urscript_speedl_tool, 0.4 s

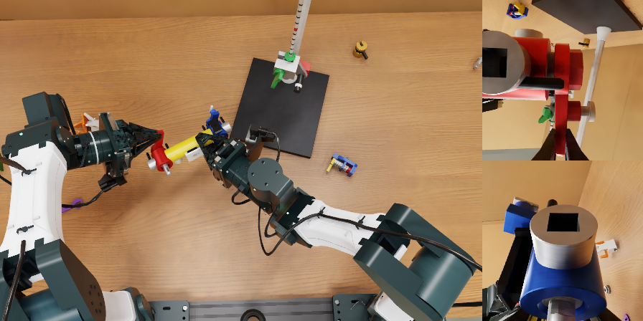R -72 745 291, -74 15 66, 9 99 -12, 28. L -158 706 288, 85 37 36, -46 20 87, 7. Camera 928, 0 95 32, 100 0 0

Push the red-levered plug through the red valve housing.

speedl(in_tool([-0.001, 0.000, -0.001, 0.00, 0.01, 0.00]), a=5) # right
rq_move(255) # right
speedl(in_tool([0.000, -0.011, 0.000, -0.01, 0.02, 0.02]), a=5) # left
rq_move(255) # left
